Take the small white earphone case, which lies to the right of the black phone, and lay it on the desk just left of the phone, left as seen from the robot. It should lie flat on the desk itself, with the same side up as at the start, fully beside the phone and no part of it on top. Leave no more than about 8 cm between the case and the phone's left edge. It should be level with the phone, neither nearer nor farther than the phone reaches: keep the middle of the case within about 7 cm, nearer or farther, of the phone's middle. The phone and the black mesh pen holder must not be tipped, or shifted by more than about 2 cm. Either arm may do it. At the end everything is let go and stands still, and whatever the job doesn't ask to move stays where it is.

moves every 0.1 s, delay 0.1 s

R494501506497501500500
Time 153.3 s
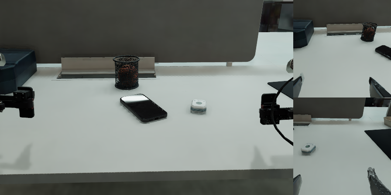C524 R574566397496519598600499505088 L429561400511514598599500489087

R488503513494502501500
R482499521494505501500
R480495526494507502500
R483493524496507502500
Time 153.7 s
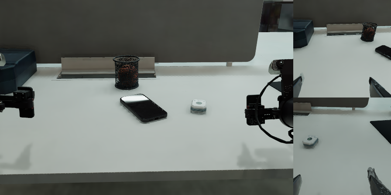C524 R567570401496532595600498504088 L429561400511514598599500489087

R482495525496508503500
R478501526493507502500
R479502524493507503500
R480503523493507503500
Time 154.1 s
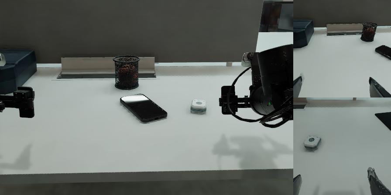C524 R559572410503542591600498498088 L429561400511514598599500489087

R478506524491507502500
R480508522491506502500
R481510522491506502500
R480512523490507501500
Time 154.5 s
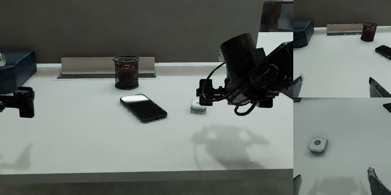C524 R550575419507553585600500492088 L429561400511514598599500489087

R480511521490506501500
R484510519491506501500
R488509517492505501500
R490507514493504500500
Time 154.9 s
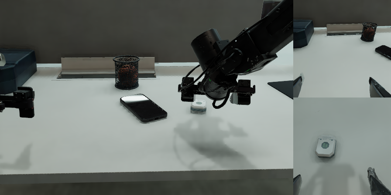C524 R542579428511563577599500485088 L429561400511514598599500489087

R492505509495503500500
R494504507496502500500
R495504507496502500500
R495502507497502501500
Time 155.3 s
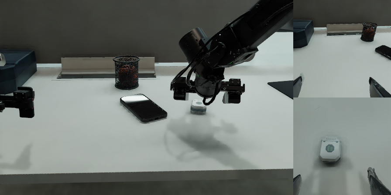C524 R539581432514568572598499482088 L429561400511514598599500489087

R496502506497502501500
R497502506497502500500
R499501504
R499501503
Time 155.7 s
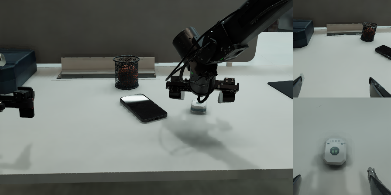C524 R537582434514570570598499481088 L429561400511514598599500489087

R498501504498501500500
R499500504
hold
hold
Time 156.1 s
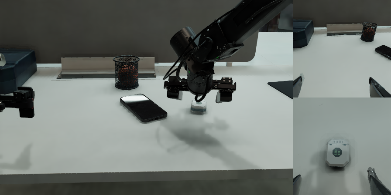C524 R536583435515571568598498481088 L429561400511514598599500489087

hold
hold
hold
hold
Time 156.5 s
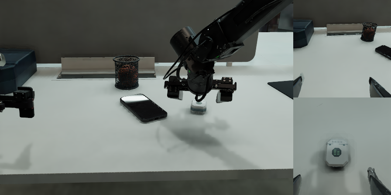C524 R536583435515572568598498480088 L429561400511514598599500489087

R501507507
R502514515500502500500
R503519521500502501484
R502518522501501501484
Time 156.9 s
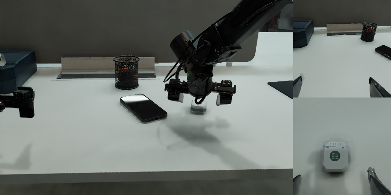C524 R537587438517572567598498478085 L429561400511514598599500489087

R501515520502500501491
R501512516
R500507512
R499504508
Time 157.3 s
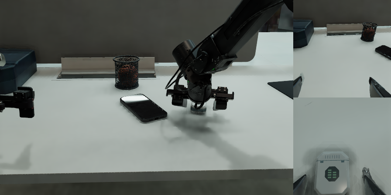C524 R539593445517572567597499476073 L429561400511514598599500489087

R499501505501499500460
R499500502500499500460
R499499501500499500460
R499500501500499500460
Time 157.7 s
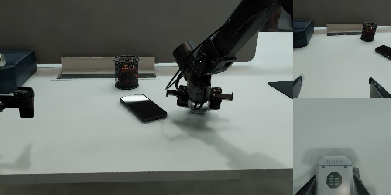C524 R539593446517572567597499477044 L429561400511514598599500489087

R499500501500500499460
R499499501500500499460
R500494500
R501488500
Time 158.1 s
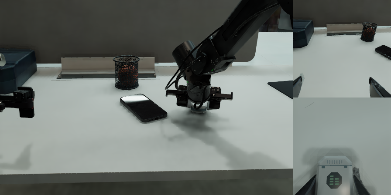C524 R539594446517572567597499477044 L429561400511514598599500489087

R501480500
R500474501
R500476501
R500479500
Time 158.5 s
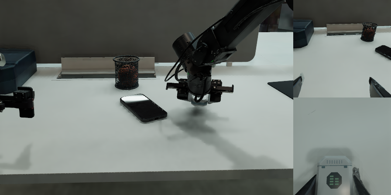C524 R539588447517572567597499477044 L429561400511514598599500489087

R500485499
R500488500
R500492500
R500494500
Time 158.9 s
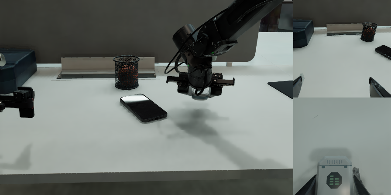C524 R539584446517573566597498477044 L429561400511514598599500489087

R500494501
R500495501
R499495501
R499494501
R499495501
R500495501
R500495501
R500495501
R500495501
R500495501
R500496501
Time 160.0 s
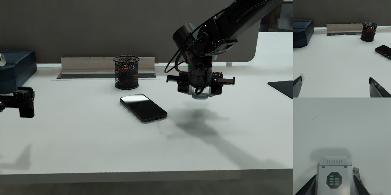C524 R539583446517573566597498477044 L429561400511514598599500489087

R500497501
hold
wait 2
R489498500501499500490
R479497499
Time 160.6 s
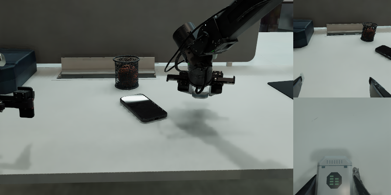C524 R539582446517572567597498477044 L429561400511514598599500489087

R467498497500497501490
R465503495498497500490
R465503495498498499490
R465503496499498499490
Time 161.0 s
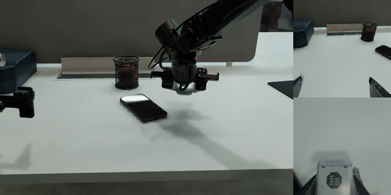C524 R526580446513571569598499481044 L429561400511514598599500489087

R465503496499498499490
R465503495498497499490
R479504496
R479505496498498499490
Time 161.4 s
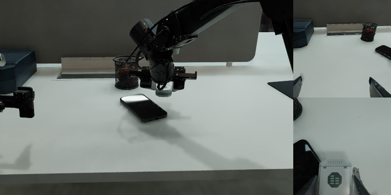C524 R512579445510571570599500486036 L429561400511514598599500489087

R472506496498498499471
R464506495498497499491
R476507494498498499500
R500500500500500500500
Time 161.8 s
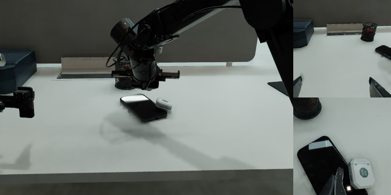C524 R500579444507571570600500490000 L429561400511514598599500489087

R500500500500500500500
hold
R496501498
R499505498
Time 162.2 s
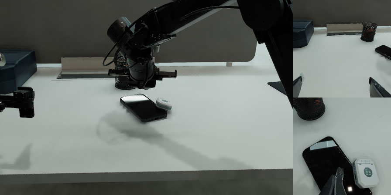C524 R499578445506570571599501490000 L429561400511514598599500489087

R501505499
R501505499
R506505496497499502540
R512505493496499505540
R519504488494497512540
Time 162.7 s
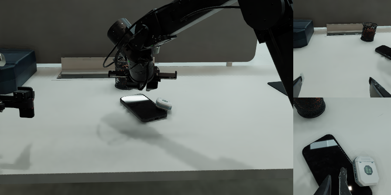C524 R500579443505572570600501491019 L429561400511514598599500489087

R522501489494497515534
R515500492495497512521
R511502494496497510509
R509504492495496510500
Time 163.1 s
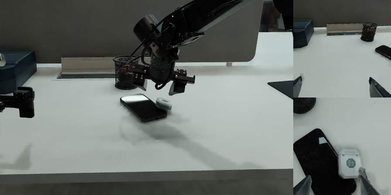C524 R508579440494576565599515491062 L429561400511514598599500489087

R510503493496497509500
R508501495497497507500
R505502495497497506500
R504503495497497505500
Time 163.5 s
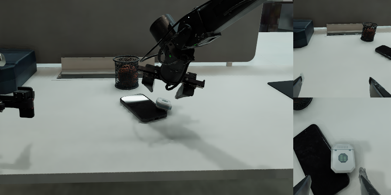C524 R512580438486577562597524493063 L429561400511514598599500489087

R505504496497498505500
R505503496498498505500
R503502497498498504500
R501502498499498503500
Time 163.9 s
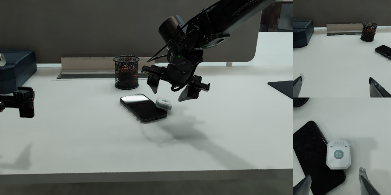C524 R515581437481578560596529493063 L429561400511514598599500489087

R501502498499498503500
R501502498499498503500
R499501498499498502500
hold
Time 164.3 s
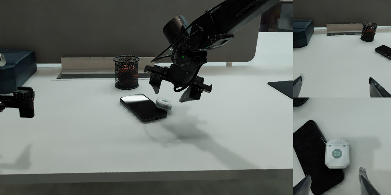C524 R515581437479578559595531494063 L429561400511514598599500489087

R499501499
R499501498
R499501498
R499501498
R499501499
R499501499
R499501499
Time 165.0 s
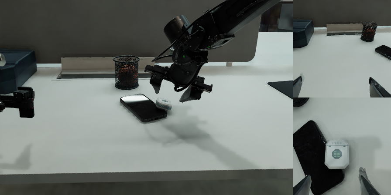C524 R516581437478578559595531494063 L429561400511514598599500489087

hold
R499501499
hold
hold
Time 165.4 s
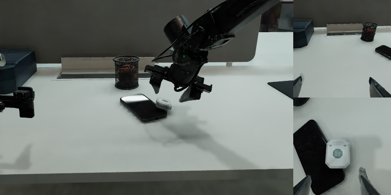C524 R515581436477578558595532494063 L429561400511514598599500489087

hold
R498508505
R497515511499500499500
R495519516
R494519518499500499500
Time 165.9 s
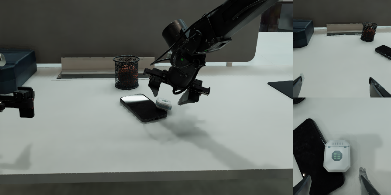C524 R514584438478579557595531494063 L429561400511514598599500489087

R494515516
R495513513
R497508509
R497505507
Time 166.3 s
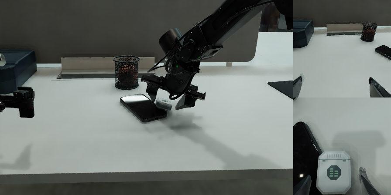C524 R513590444479580556595530494063 L429561400511514598599500489087

R498502504501500501460
R498502503501500501460
R499502502500500500460
R500502501500500500460
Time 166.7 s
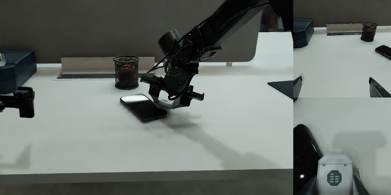C524 R513591445478579557595531494044 L429561400511514598599500489087

R500502500500500500460
R500502500500500500460
R500496500
R500489500
R500482500
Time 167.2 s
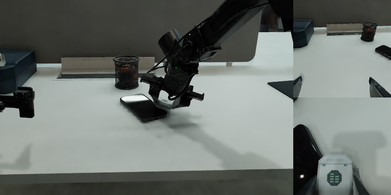C524 R513591445478579557595530494044 L429561400511514598599500489087

R499476501
R499477501
R500481500
R500487500
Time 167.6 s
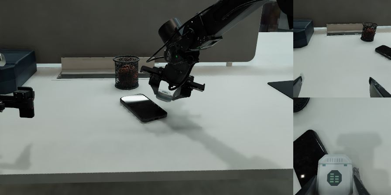C524 R513584445478579557595530494044 L429561400511514598599500489087

R499490500
R499493500
R499495500
R499496501
